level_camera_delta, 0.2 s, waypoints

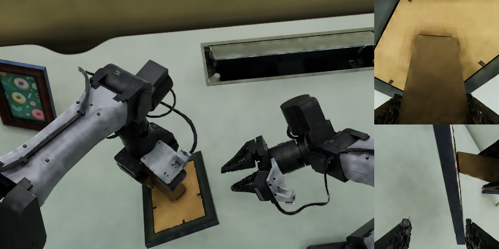R 91 739 232, -88 42 -22, -47 -69 54, 49. L -57 723 237, 26 93 -28, -65 -5 -76, 56. Camera 855, 0 90 43, 100 0 0

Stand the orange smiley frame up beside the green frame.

R490477486503492513501 L502488482495503493489
